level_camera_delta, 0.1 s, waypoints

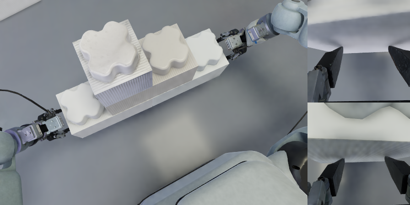R 241 1024 406, -55 83 -5, -42 -23 88, 60. L -312 1023 149, 39 83 40, 42 23 -88, 61. Camera 1336, 0 98 20, 100 0 0

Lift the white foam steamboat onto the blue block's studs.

R471492547499499505499 L522495534502500496499
